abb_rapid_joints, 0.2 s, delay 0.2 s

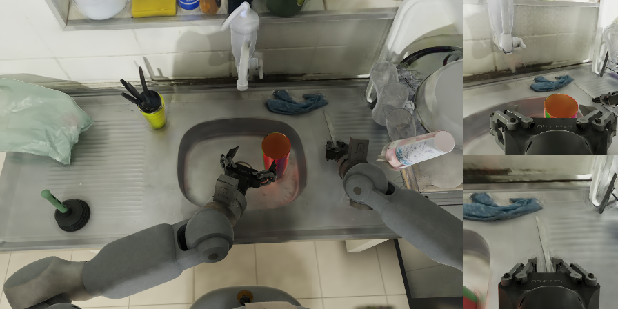R joints -39 36 -26 105 84 -21 50, 556 -280 10, 71 -7 -70, -8 -100 2, 27. L joints 42 -49 33 -127 -67 23 -54, 464 -23 154, 80 -41 -45, -42 -90 7, 101. Camera 100 56 955, 41 -1 -91, -4 -100 0
T_ROB_R: MoveAbsJ [-39.3,36.4,-25.9,104.6,84.5,-20.8,49.8], vmax, fine, tool0;
T_ROB_R: g_MoveTo 26.9;
T_ROB_L: MoveAbsJ [41.7,-48.9,32.9,-127.3,-66.6,23.3,-54.1], vmax, fine, tool0;
T_ROB_L: g_MoveTo 100.8;

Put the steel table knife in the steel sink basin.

T_ROB_R: MoveAbsJ [-39.5,36.3,-26.5,104.7,84.0,-20.8,48.9], vmax, fine, tool0;
T_ROB_R: g_MoveTo 8.8;
T_ROB_L: g_MoveTo 101.8;
